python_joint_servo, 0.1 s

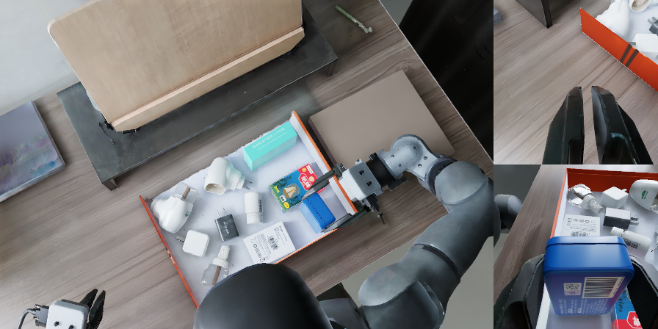R joints -44 -72 91 28 72 -65 72, 166 -160 79, -7 94 -34, 100 7 -1, 56. L joints 35 64 34 -32 -49 23 -39, 204 210 114, 60 -56 -58, -68 -74 2, 7. Camera 90 13 975, 22 -11 -97, -46 -89 0
right.servo_j([-0.773, -1.253, 1.583, 0.490, 1.252, -1.143, 1.260])
right.gripper.move(0.056)
left.servo_j([0.606, 1.111, 0.593, -0.556, -0.858, 0.397, -0.674])
left.gripper.move(0.007)

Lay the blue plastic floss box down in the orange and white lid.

right.servo_j([-0.905, -1.438, 1.636, 0.221, 0.926, -0.942, 0.942])
right.gripper.move(0.049)
